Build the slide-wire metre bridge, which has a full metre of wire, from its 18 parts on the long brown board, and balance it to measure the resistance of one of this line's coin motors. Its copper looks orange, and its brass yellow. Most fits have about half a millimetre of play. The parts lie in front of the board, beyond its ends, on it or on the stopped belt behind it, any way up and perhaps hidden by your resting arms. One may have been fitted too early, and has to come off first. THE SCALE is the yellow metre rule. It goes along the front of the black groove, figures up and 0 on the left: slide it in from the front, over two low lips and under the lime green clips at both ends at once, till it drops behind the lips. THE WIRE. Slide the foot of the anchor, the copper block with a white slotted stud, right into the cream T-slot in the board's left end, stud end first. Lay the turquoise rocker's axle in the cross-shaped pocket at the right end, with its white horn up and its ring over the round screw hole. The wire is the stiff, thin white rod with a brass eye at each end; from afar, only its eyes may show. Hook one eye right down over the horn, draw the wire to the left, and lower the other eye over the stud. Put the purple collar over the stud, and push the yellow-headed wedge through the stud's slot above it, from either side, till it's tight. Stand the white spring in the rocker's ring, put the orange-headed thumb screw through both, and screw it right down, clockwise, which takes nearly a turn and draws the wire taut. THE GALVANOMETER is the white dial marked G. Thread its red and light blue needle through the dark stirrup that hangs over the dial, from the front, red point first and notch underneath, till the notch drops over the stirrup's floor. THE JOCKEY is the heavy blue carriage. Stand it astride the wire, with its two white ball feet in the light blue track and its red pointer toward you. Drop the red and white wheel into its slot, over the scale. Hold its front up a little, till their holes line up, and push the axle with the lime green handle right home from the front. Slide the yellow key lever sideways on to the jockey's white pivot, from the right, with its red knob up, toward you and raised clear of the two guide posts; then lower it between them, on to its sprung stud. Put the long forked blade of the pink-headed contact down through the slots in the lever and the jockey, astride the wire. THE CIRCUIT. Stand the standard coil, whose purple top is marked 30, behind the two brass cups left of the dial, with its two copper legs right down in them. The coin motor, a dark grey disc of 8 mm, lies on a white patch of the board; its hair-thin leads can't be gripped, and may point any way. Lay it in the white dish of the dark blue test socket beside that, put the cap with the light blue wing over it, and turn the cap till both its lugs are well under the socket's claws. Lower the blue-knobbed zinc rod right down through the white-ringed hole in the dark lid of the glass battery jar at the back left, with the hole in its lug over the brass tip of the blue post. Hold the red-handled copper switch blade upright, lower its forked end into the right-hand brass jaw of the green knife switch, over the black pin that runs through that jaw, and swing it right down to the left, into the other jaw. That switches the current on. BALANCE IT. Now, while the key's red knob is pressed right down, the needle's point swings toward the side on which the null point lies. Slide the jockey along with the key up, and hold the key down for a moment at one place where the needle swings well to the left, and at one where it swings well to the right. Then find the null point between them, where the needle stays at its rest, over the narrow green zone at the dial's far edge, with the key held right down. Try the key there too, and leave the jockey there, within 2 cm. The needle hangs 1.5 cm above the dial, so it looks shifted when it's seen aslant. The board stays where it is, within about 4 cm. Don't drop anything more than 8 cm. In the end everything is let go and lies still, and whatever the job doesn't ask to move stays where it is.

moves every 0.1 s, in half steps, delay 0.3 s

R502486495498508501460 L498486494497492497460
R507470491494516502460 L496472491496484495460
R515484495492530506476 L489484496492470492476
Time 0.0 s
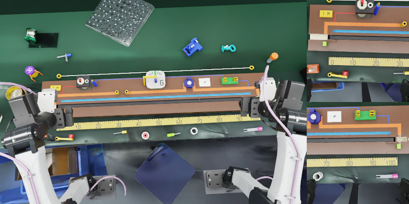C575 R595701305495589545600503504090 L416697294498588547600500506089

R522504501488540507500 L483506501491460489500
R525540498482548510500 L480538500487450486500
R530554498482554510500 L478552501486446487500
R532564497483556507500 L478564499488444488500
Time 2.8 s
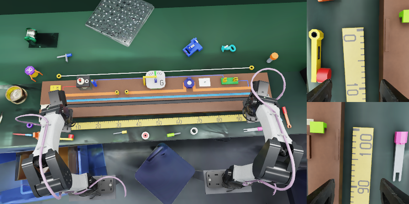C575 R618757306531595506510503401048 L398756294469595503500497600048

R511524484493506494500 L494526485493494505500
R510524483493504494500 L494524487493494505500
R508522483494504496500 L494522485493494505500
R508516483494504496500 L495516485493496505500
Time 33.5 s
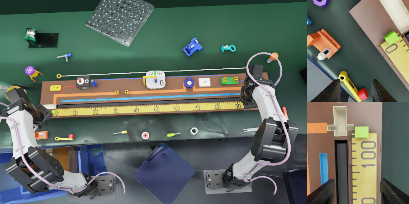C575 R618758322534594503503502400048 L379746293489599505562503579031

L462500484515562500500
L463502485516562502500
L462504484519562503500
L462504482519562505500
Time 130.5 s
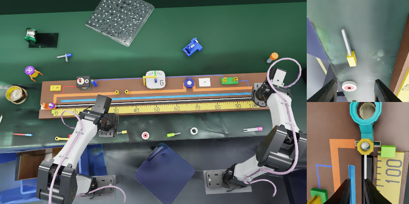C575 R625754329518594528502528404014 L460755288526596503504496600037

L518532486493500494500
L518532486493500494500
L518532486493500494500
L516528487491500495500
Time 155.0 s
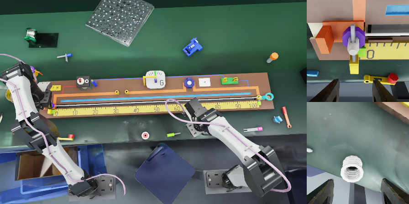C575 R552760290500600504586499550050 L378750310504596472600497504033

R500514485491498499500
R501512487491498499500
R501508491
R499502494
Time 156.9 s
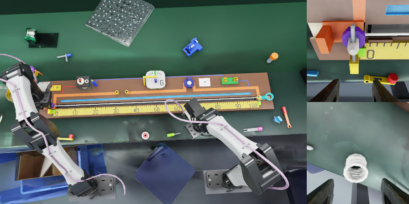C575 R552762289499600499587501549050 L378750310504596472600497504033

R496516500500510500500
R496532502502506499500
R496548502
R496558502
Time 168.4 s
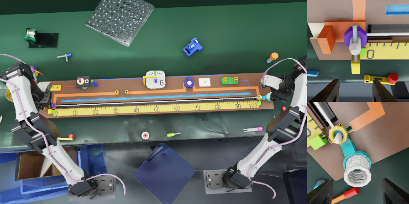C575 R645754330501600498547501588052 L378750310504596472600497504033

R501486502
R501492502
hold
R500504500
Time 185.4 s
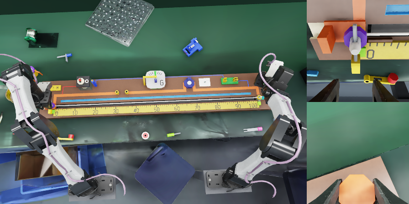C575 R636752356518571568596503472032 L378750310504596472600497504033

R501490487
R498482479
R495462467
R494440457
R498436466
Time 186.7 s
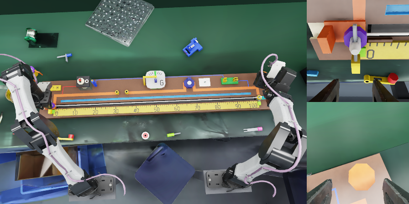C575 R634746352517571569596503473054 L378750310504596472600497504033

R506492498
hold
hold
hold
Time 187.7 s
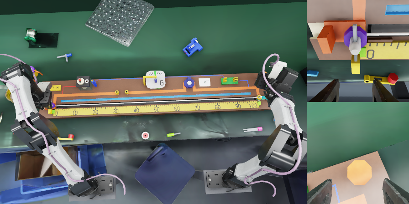C575 R634744350517572568596503473054 L378750310504596472600497504033

R497498493456500510500
R495536483445500513500
R493554475439500515500
R489548474441498515500
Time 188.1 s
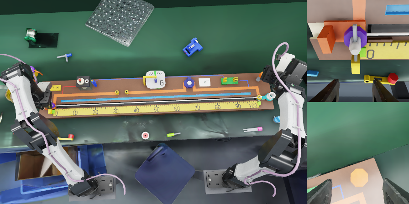C575 R635731352516574565596503472054 L378750310504596472600497504033

R487538475443498514500
R487542480448498511500
R486554482450496511500
R484566479458496509500
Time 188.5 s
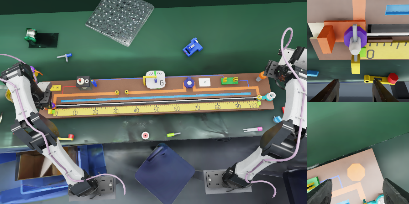C575 R636732353512587548596503471054 L378750310504596472600497504033

R485564480468498507500
R485556480478498505500
R488546492486498502500
R490548498487498501500
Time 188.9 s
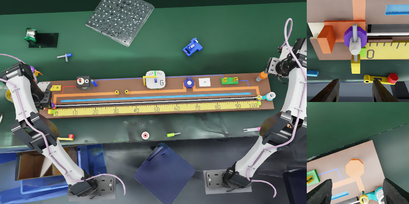C575 R637735353508594533596502471054 L378750310504596472600497504033

R492548501489498500500
R493550505491498499500
R493548503491498499500
R493542503492498501500
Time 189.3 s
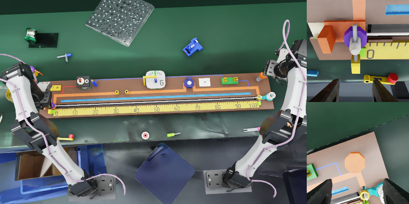C575 R636738351506595529596503471054 L378750310504596472600497504033

R493536505492498501500
R493534505492498501500
R493534503491498499500
R493532503491498499500
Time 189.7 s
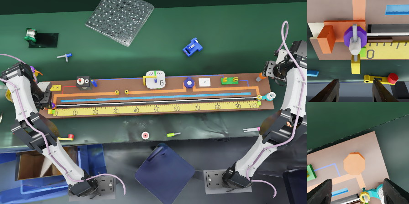C575 R636740351506596529596502471054 L378750310504596472600497504033

R493526503494498501500
R496514502
hold
R503496501
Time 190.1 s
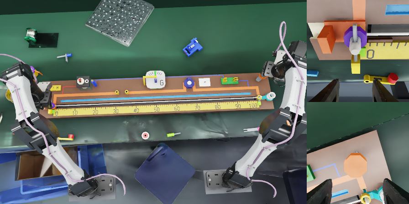C575 R635743351506596527596502472054 L378750310504596472600497504033

R503496501
R503496501
hold
hold
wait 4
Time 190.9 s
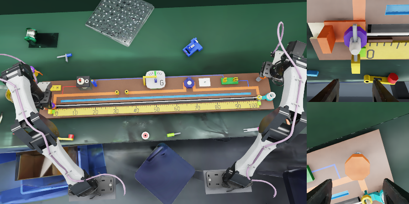C575 R635744351505596526596502472054 L378750310504596472600497504033

R502520506
R503542512
R503560516
R502574514
R499560509
R498536505
R497516503
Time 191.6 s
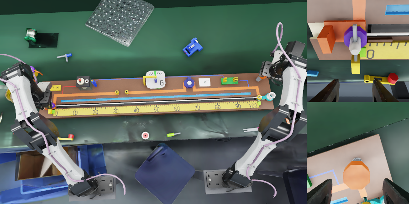C575 R636748353506596527596502472054 L378750310504596472600497504033

R496512500
R497512497
R494512496
R494510496
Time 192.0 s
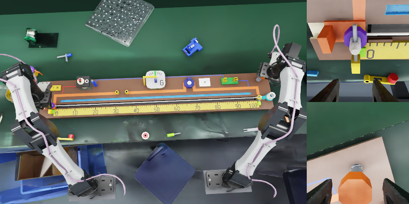C575 R636752354506596527596502472054 L378750310504596472600497504033

R497506497
R497504499
hold
hold
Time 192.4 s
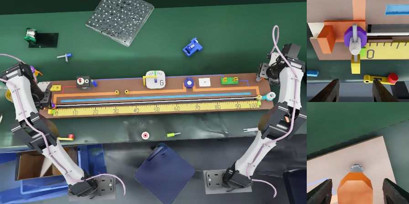C575 R636753354506596526596502472054 L378750310504596472600497504033

hold
hold
hold
hold
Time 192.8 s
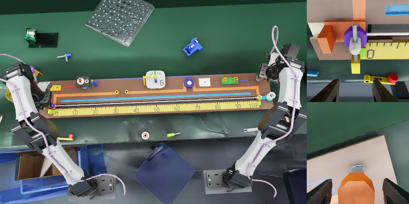C575 R636754354505596526596502473054 L378750310504596472600497504033

R500498500500500500460
R500498500500500500460
R500498500500500500465
R500498500500500500470
R500498500500500500470
R500498500500500500470
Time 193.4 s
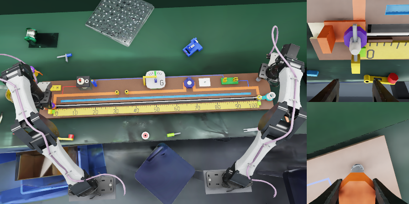C575 R636754354506596526596502473031 L378750310504596472600497504033

R497470499
R497440499
R498442501
R499456503
R498486494
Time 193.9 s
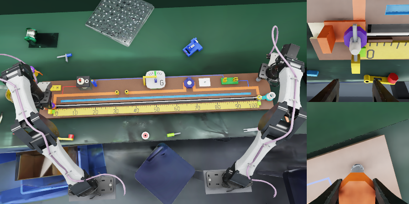C575 R635753354505597525596502473031 L378750310504596472600497504033

R497492493
R499490498
R500490500
R502490504
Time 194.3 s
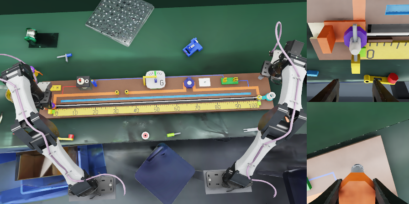C575 R635748354505596526596502473031 L378750310504596472600497504033

R502490504
R502490504
R502494504
R502494504
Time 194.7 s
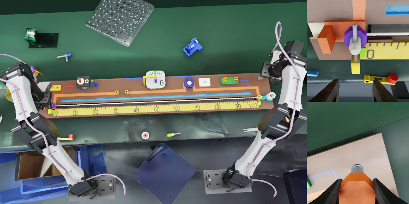C575 R635748353505597525596502473031 L378750310504596472600497504033

R501496502
hold
hold
hold
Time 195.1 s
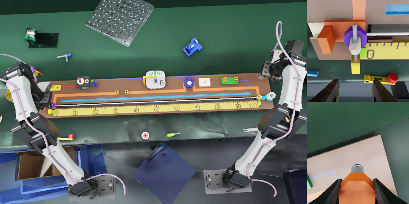C575 R635747354505597526596502473031 L378750310504596472600497504033

R502474488497492499490
R502446480497482499490
R506432473495470498490
R509432470493458499490
R507454460489452500490
R508482453486448502490
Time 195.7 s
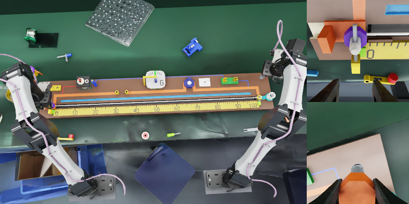C575 R635743353505597525597501476031 L378750310504596472600497504033

R508512449481446506490
R508516453483444505490
R508512462487444506490
R508514462490444507490
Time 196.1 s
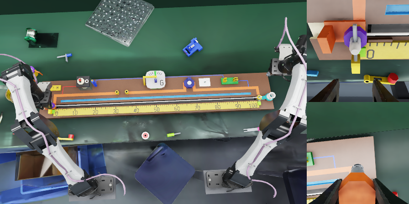C575 R637731350504596526600497497031 L378750310504596472600497504033

R508514462491442508490
R508518462491442510490
R510518463495444509490
R508520464497444508490
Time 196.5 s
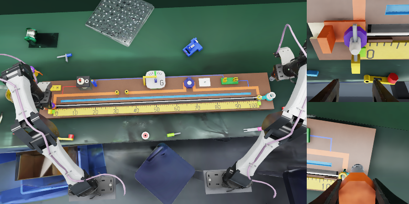C575 R639730346499598522597496522031 L378750310504596472600497504033

R506520463498444510490
R504516459498444510490
R503512457500444511490
R502512454501444513490
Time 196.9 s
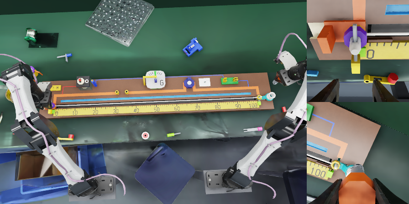C575 R642731342494598520589497546031 L378750310504596472600497504033

R499514452503444512490
R498508455505444511490
R495510463505456511490
R494504476507468510490
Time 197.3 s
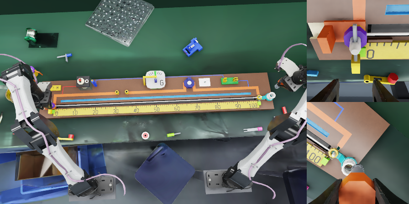C575 R644733337488598517575498566032 L378750310504596472600497504033

R489506481504478509490
R490506487506484508490
R493506488506488508490
R495496489505492507490
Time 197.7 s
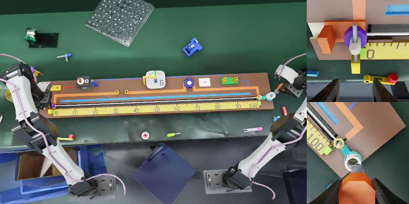C575 R645738333482597513561500579032 L378750310504596472600497504033

R496494491507494506490
R494496492505496507490
R493496490505498507490
R493492490505500507490
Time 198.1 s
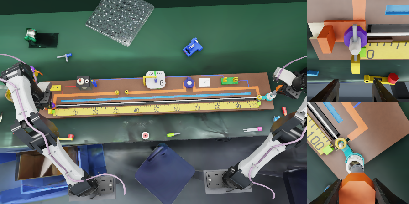C575 R645741332480597512556501583031 L378750310504596472600497504033

R493488490505500507490
R493482490505500507490
R496480491504500505490
R493480490504500505490
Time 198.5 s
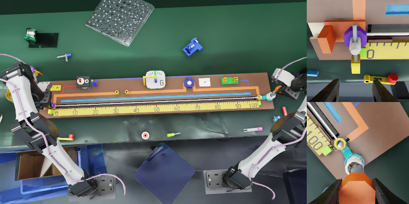C575 R645743332480597512556501583031 L378750310504596472600497504033

R493484490502500506490
R493490490
R493498494
R494504496
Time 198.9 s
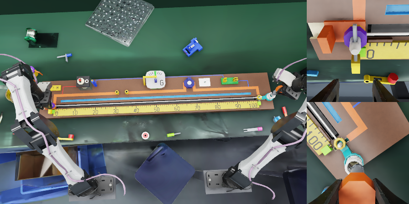C575 R645741332479597514556500583031 L378750310504596472600497504033

R497504497
R497504499
R500504500
R501504502
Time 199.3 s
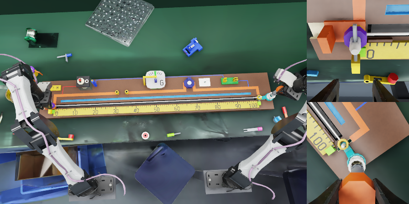C575 R644740331477596515556500583031 L378750310504596472600497504033

R501504502
R501504502
R501504502
R501504502
R501504502
R503504501
R503510501
R504516500
R504516500
R502516499
R502512499
R502510499
R502508499
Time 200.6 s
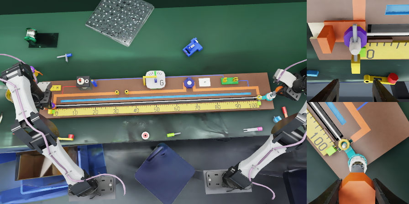C575 R644741331477596514556501583031 L378750310504596472600497504033

R502508499
R502506499
R502504499
hold
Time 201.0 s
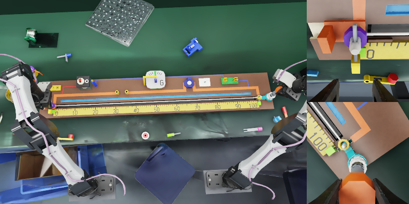C575 R644741331477596514556501583032 L378750310504596472600497504033

hold
hold
hold
R502502499
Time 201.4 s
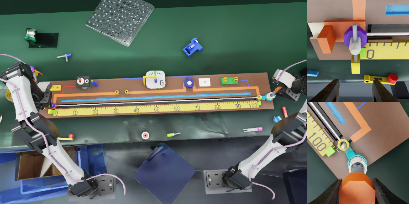C575 R644742331477596514556501583032 L378750310504596472600497504033

R502508499
R502512499
R502514499
R503510501
R504510500
R503504501
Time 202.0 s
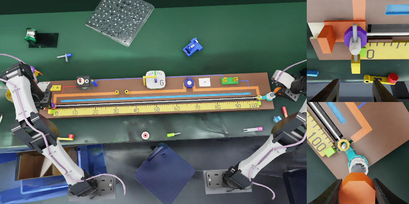C575 R644744330476596514555502583032 L378750310504596472600497504033

hold
R500496500
R500496500
R500494500
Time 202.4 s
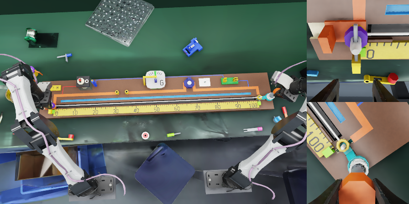C575 R644746330476596514556502583032 L378750310504596472600497504033

R503494501
R502494499
hold
hold
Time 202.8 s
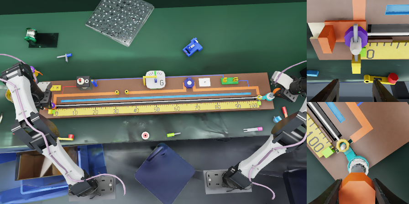C575 R644746330477596514556502583032 L378750310504596472600497504033

hold
R500496500
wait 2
R500506500
R500514500
R498522501
R499522503
R498518505
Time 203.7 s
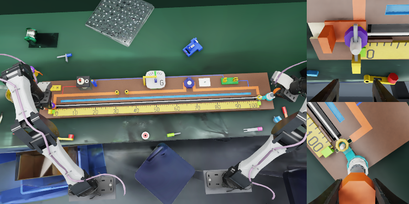C575 R644746330477596514556501583032 L378750310504596472600497504033

R498522505
R498522505
R498522505
R498522505
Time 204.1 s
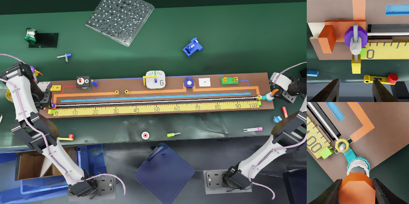C575 R644749330477596514556501583032 L378750310504596472600497504033

R498522505
R498522505
R497518503
R497516503
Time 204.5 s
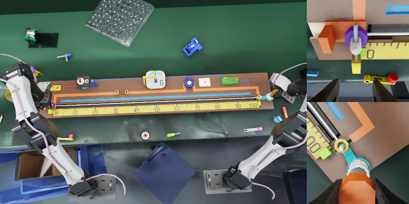C575 R644750330478596515556500583032 L378750310504596472600497504033

R498516501
R498514501
R498514501
R498514501
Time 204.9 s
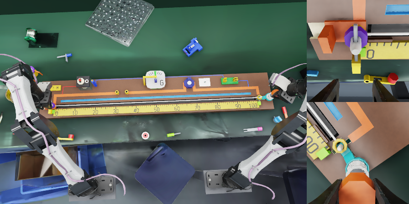C575 R644751330478596515556499583032 L378750310504596472600497504033

R499514498
R499512498
R499506498
hold
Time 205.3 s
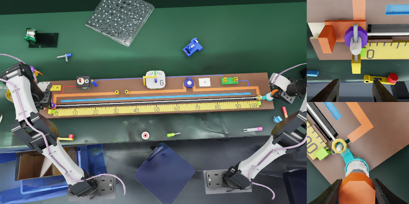C575 R645751331478596515556499583032 L378750310504596472600497504033

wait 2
R502504499
R506508498
R506510499499516498490
R503512501500532500490
R502508504499544498490
R500494504501550497490
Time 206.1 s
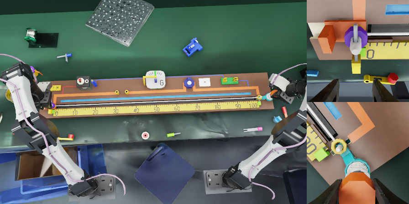C575 R644753330477596515556501583032 L378750310504596472600497504033

R502494504501554497490
R503494503501556497490
R503494503499558498490
R505494502499558498490
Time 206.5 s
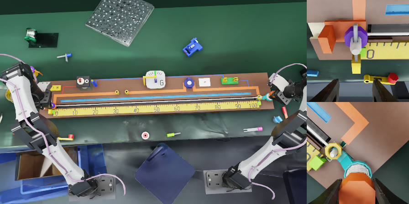C575 R645756330480596518571502570032 L378750310504596472600497504033

R503494503498558496490
R503494503498558496490
R505494502498558496490
R505494502498558496490
